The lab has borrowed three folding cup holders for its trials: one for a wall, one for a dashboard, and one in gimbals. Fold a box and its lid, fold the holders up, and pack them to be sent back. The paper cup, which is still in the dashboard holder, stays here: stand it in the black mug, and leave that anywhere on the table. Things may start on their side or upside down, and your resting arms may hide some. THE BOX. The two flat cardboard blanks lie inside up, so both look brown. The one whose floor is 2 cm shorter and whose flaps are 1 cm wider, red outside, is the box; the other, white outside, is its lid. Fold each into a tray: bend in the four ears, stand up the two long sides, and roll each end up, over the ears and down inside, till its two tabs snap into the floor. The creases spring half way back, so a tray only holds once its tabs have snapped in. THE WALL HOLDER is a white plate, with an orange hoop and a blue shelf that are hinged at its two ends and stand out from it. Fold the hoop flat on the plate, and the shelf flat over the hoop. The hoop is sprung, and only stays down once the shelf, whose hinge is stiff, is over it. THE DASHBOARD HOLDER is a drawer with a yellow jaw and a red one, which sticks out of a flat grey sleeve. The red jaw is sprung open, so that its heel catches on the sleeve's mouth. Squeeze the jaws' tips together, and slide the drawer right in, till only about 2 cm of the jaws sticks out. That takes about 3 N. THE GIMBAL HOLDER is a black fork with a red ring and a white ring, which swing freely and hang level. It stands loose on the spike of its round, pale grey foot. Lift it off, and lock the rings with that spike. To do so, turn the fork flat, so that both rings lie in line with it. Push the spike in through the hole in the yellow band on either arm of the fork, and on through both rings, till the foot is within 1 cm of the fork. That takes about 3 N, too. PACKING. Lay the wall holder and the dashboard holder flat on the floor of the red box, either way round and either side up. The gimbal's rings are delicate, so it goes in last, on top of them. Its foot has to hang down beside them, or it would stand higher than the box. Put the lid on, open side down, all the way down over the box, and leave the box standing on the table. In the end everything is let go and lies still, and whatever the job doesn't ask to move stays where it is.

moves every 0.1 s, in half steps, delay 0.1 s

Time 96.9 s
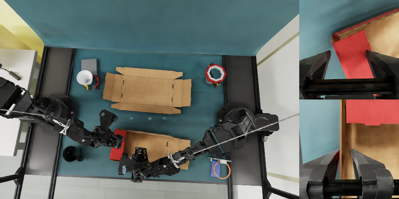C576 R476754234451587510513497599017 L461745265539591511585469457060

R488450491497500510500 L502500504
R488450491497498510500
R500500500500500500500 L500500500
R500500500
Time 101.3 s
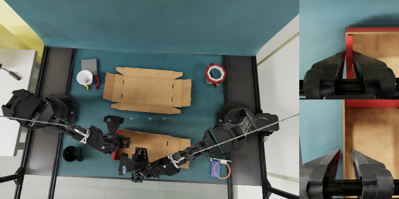C576 R476754234451587510513496599018 L459752263503598521599499488008

R498496500 L492504502
L492504502
L492504502
L492502502
L492502502
L492504502
L492504502
R500470500500500500509 L492502502
R500440498500500500509 L492500502
R498428498500500502505 L492500502
R498424498498500502509 L492500502
R498420498498500500509 L492500504
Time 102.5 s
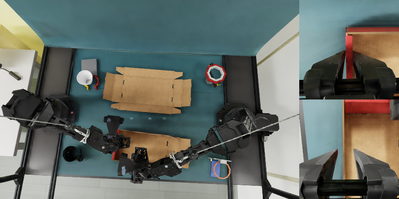C576 R476745234451586510513496599028 L459752263503598521599500488008

R498426498500500500505 L494500504
R498454498 L494500504
R498482500 L492500502
R530496499498500496500 L496500500500498502493
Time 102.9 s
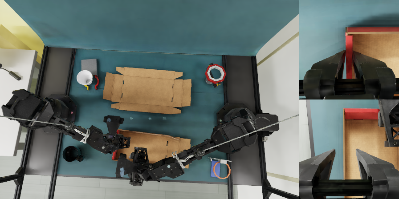C576 R476734234451586510513496599034 L459752263503598521599500488008

R560498497498498494500 L498500498500494502493
R580504498498496490500 L500498496500494502493
R590510492498496490506 L502500496500492502493
R594514491499496488506 L504500494500494502493
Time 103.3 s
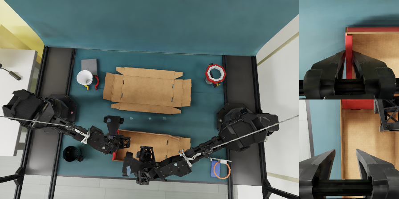C576 R485733235453588508512498599036 L459752263501598522599501489008

R592514491499496488500 L504500492498494500493
R592516495499496488500 L504498492498494500493
R592516497499496488500 L503500490498494500493
R592518497499496488500 L505498490498492498493
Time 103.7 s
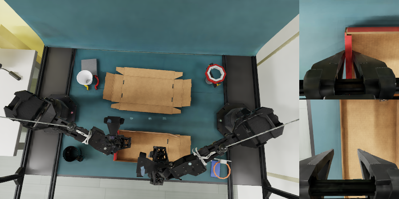C576 R500732234457590506510498600040 L460752262500598522600502493008

R594520495499496488507 L504498492
R592520495499496488507 L502498494
R586520496499498488500 L502500494
R562520499502498490500 L502500494
